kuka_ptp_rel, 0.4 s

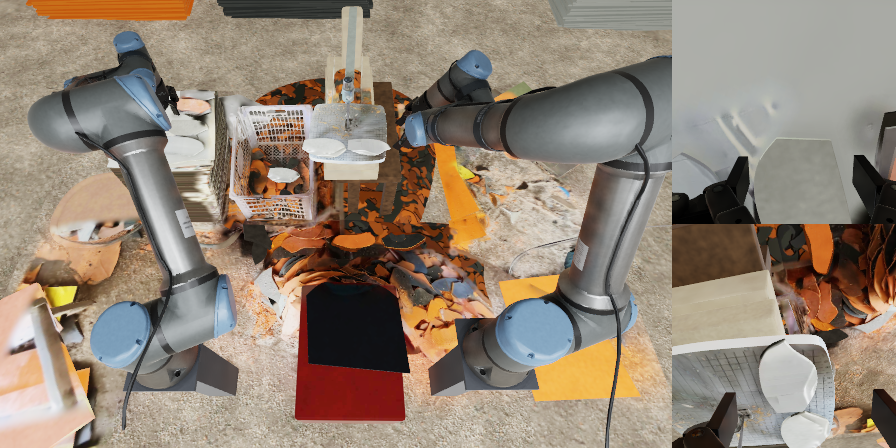R joints -71 -117 -107 -30 116 121, 604 -195 79, 8 49 -87, -99 17 0, 87. L joints -68 -146 -62 -62 90 -51, 792 561 -40, 0 1 -100, 95 -31 0, 72. Camera -171 -28 936, 49 1 -87, 0 -100 -2

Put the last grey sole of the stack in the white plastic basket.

R: GRIP(87.4)
L: PTP_REL {A1 -0.02, A2 -0.61, A3 -0.24, A4 0.86, A5 0.00, A6 -0.02}
L: GRIP(71.6)
